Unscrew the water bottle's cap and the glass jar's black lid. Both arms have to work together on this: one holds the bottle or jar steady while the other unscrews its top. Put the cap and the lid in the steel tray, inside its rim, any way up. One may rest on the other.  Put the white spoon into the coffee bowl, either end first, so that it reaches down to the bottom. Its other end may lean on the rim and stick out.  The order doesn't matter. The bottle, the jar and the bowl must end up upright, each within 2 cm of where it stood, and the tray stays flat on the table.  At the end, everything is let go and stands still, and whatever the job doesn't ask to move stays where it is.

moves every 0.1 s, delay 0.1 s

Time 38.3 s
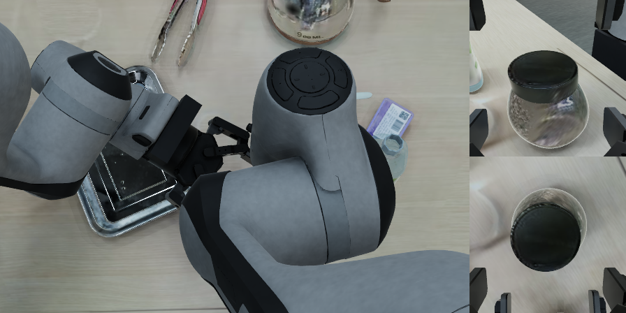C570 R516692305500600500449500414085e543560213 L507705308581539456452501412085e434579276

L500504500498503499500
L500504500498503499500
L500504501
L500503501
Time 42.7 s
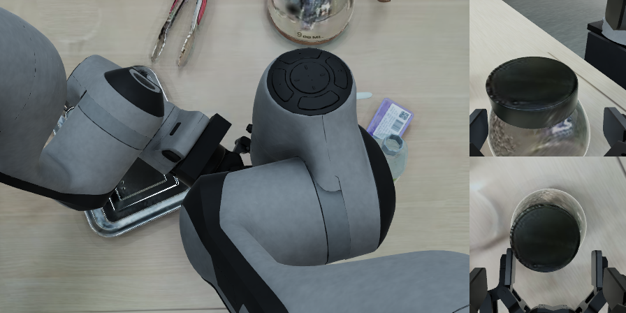C570 R516692305500600500449500414085e543560213 L516709302578538451448498415085e437582279

L511509500502498498500
L510508501502498498500
L509507502501498498500
L508507502501498498500
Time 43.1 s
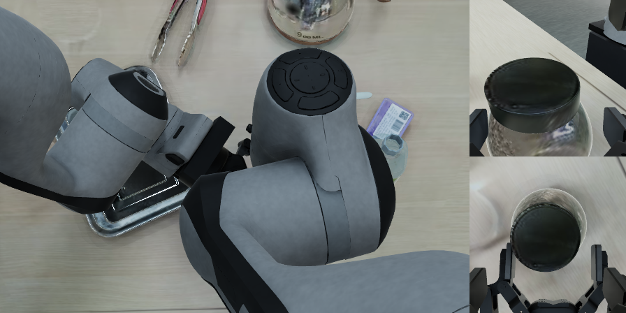C570 R516692305500600500449500414085e543560213 L517710301579538451448498415085e437583279

L508507502501498498500
L508507502501498498500
L507507502
L505505502
L503503503
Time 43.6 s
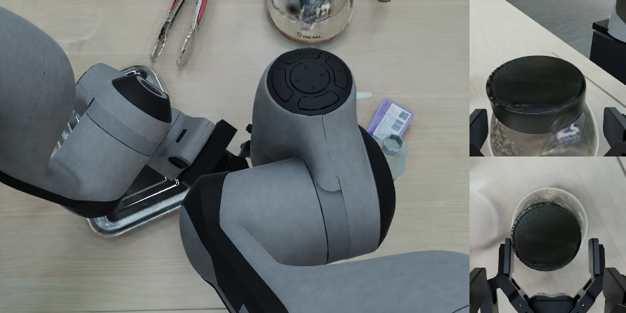C570 R516692305500600500449500414085e543560213 L518711301580538453449499414085e437583280

L501501503
L500499503
L500498503
L500498502
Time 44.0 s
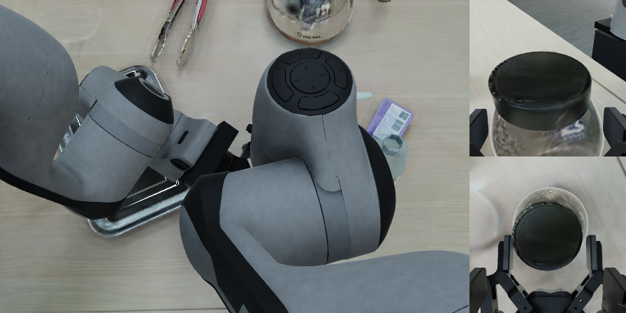C570 R516692305500600500450500414085e543560213 L519712301580537453449500414085e437584281

L499498501
L499498501
hold
hold
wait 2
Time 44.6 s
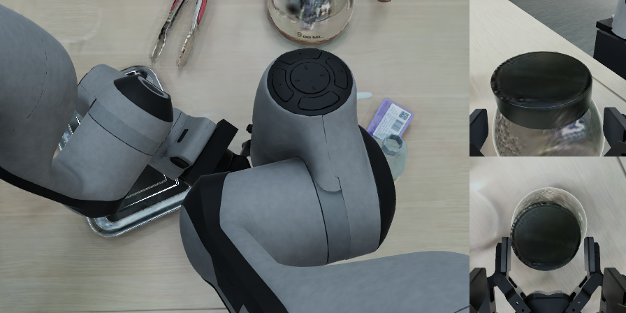C570 R516692305500600500450500414085e543560213 L519712302580537453450500414085e437584281

hold
R504509498 L500499499500500500460
R507517497 L500499499500500500460
R507517497 L500499499500500500460
R507521497 L500499499500500500460
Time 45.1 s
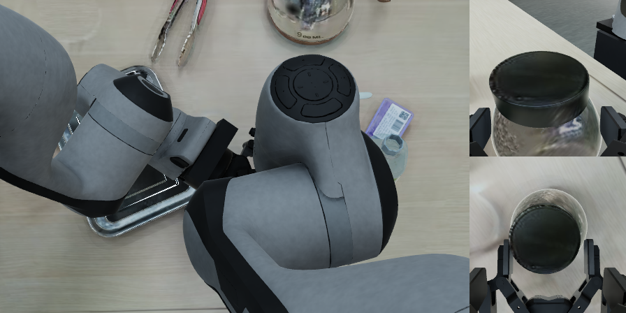C570 R517693304500600501450501414085e543560214 L519712302580537453450500414079e437584281

R506521498 L500499499500500500460
R506521499 L500499499500500500460
R505518500
R504517501
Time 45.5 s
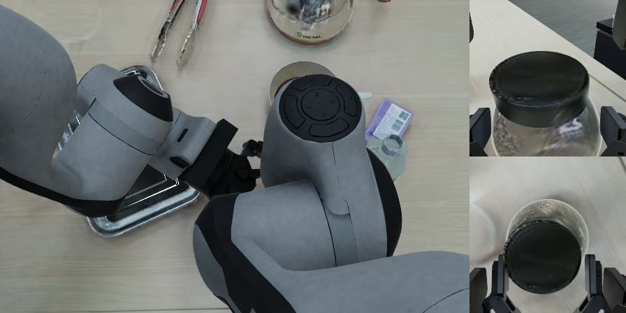C570 R519698302500600502450502414085e543560216 L519712302580537453450500414079e437584281

R503515502
R503515502
R502515502
R502515502
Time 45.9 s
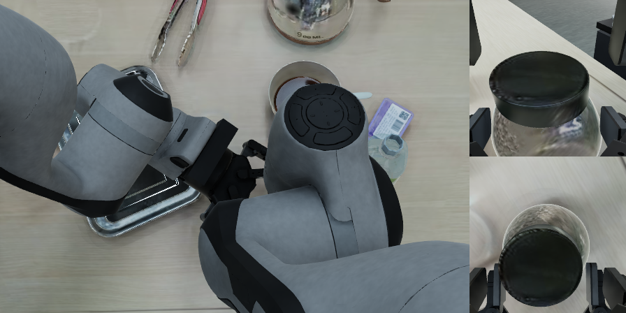C570 R520701302500600502449501414085e543559219 L519712302580537453450500414079e437584281

R502515502
R501512502
R501509502
R500507503
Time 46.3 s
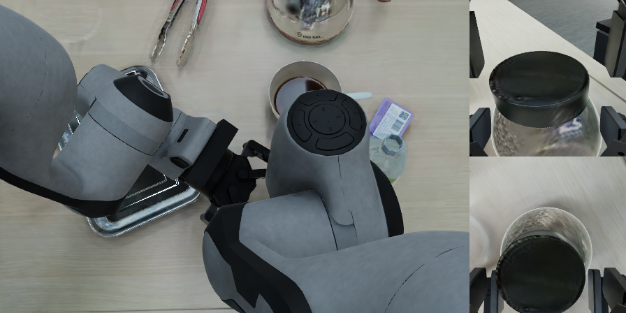C570 R520703301500600501449501414085e543559222 L519712302580537453450500414079e437584281

R500505503
R500505503
R500505503
R499504503
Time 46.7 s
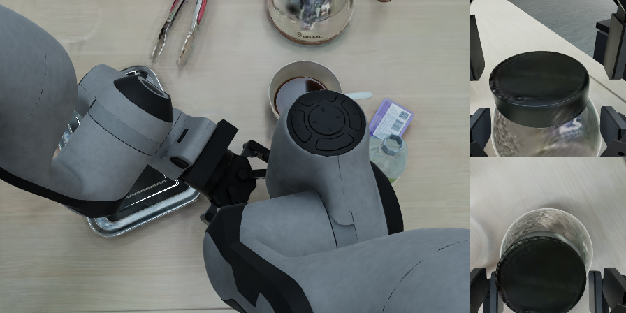C570 R520704301500600501450501414085e543559223 L519712302580537453450500414079e437584281

R498503503
R497501503
R497500502
R498499501
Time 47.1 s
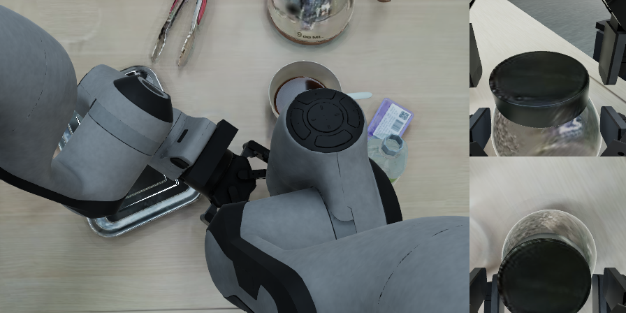C570 R521705302500600500450500413085e543559225 L519712302580537453450500414079e437584281

hold
hold
hold
hold
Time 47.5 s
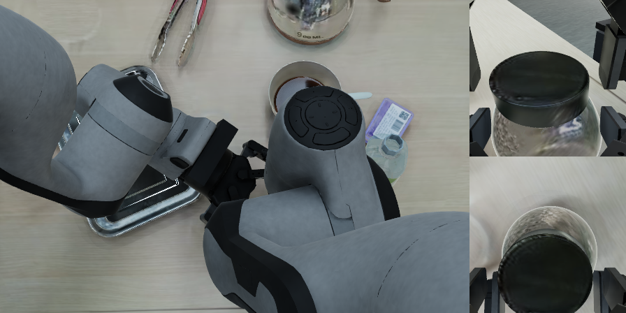C570 R520705302500600500450500414085e543559226 L519711302580537453450500414079e437584281

R501499499500500500460
R502498499500500500460
R502497499500500500460
R502496499500500500460
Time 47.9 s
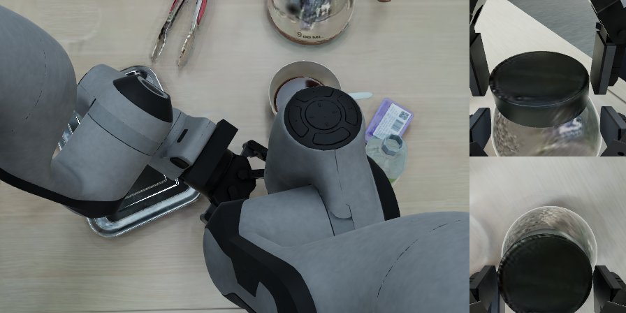C570 R520705302500600500449500414072e543559226 L519711302580537453450500414079e437584281

R502496499500500500460
R502495499500500500460
R502495499500476500460
R502495499500452500490
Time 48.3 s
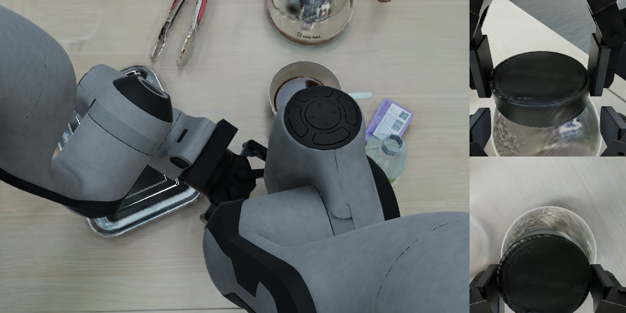C570 R520705302500600500449500414064e543559226 L519711302580537454450500413079e437584281

R502494499500432500490
R501495498500422500490 L499501498
R500495499500418500490 L499502497500502500460
R500495499500417500490 L499502497500502501460
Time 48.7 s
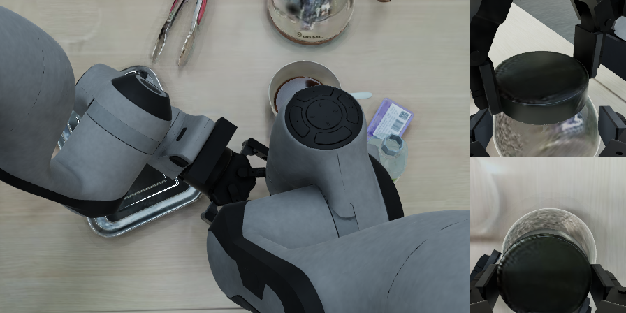C570 R521705302500600500510500400064e545559226 L519711302581537454451500413077e437584280

R500495499500417500490 L499502497500502501460
R500495500500417500490 L499502497
R500495500500417501490 L499502497
R500495501499417501490 L500502497
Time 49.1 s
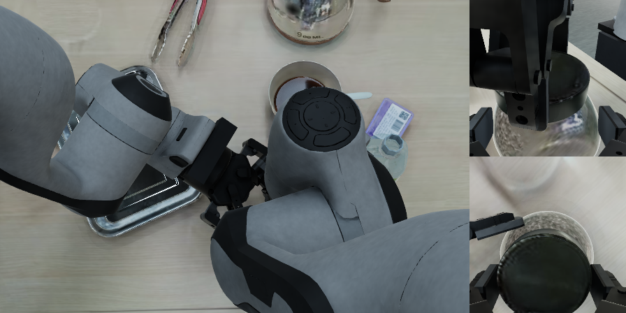C570 R521704302501600500580499440064e547559226 L519711302581537454450500413077e437584280

R500481502500440501490 L500502498
R500467503500464501490 L501502498
R500468503500481501490 L501501498
R499474504501490501490
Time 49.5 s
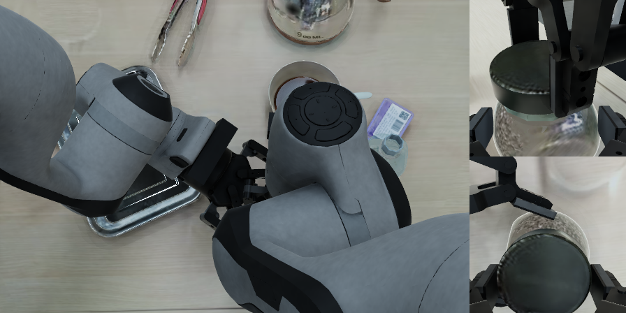C570 R521702302501600499600499491064e548559224 L519711302580538453449500414076e437584280

R499482502501494501490
R500491497499495501490 L499501504
R500495494499496501490 L498501506
R500497494498496501490 L498501506
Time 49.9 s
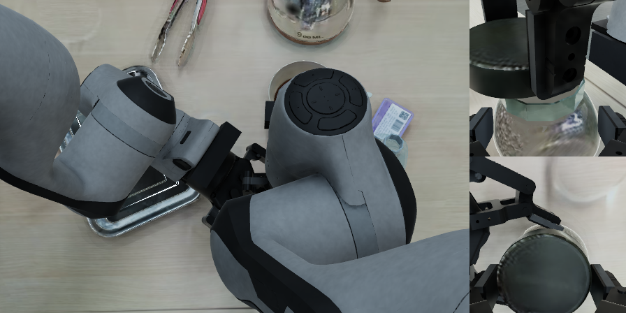C570 R520697304501600501600500495064e550559219 L519711300579537452448500415076e438584280

R500496495499497501490 L498501506
R500497497 L498501506
R500498498 L498501506
R500499498 L499501505
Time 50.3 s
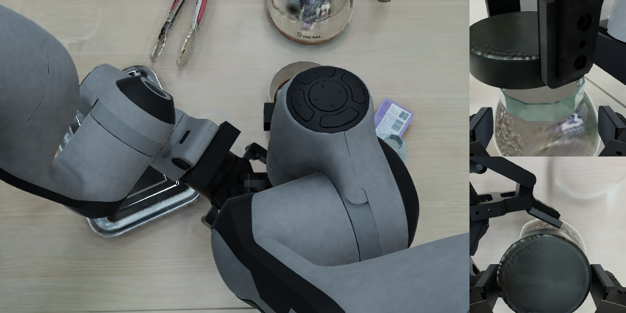C570 R521696303500600500600500498064e550559218 L519711301579537452448500414076e438584280

R500501498 L500501504
R500501498 L500501503
L501501502
L501501502
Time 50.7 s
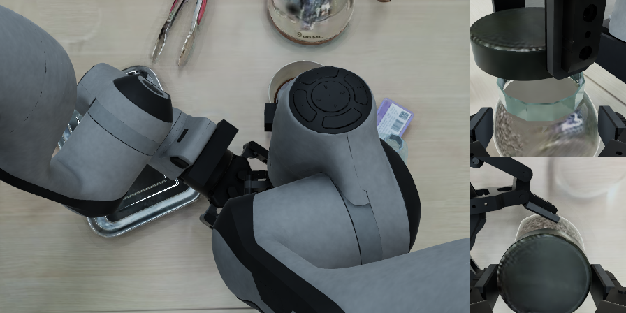C570 R521696302500600500600500498064e551559217 L519711301580537452449500414076e437584280

L501501501
hold
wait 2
L501500501500499500514
L501499501500499500509
